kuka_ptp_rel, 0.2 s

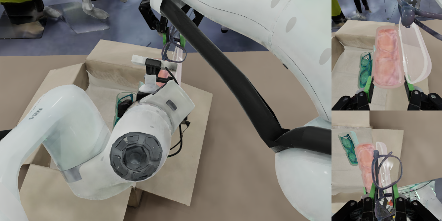R joints 66 13 -41 -80 6 85 41, 506 -114 307, -9 -6 -99, -22 -97 8, 31. L joints 34 -43 -84 -131 3 161 -60, 425 -72 196, 79 -5 -62, -7 -100 0, 58. Camera -99 -88 826, 62 -1 -78, -1 -100 0

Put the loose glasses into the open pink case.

R: PTP_REL {A1 -0.86, A2 3.57, A3 1.48, A4 4.63, A5 1.96, A6 -1.55, A7 -4.58}
R: GRIP(0.2)
L: GRIP(19.0)
